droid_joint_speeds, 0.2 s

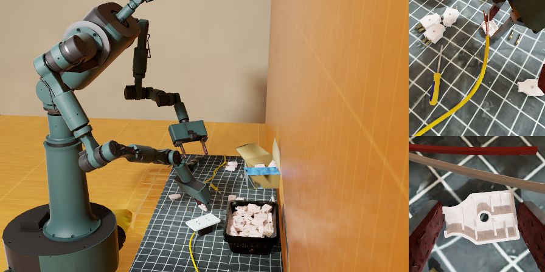R joints 165 -81 12 65 23 -38 -158, 403 -129 18, 34 37 -87, 73 -68 0, 46. L joints -127 -86 151 -106 5 51 0, 350 40 163, 37 -63 -68, -86 -51 0, 86. Camera 579 -1773 910, -10 93 -34, 99 11 0

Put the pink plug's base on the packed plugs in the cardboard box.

[-0.09, 0.13, 0.11, 0.58, -0.18, -0.42, 0.13, 0.59, 0.00, 0.00, 0.00, 0.00, 0.00, 0.00, 0.00, 0.00]
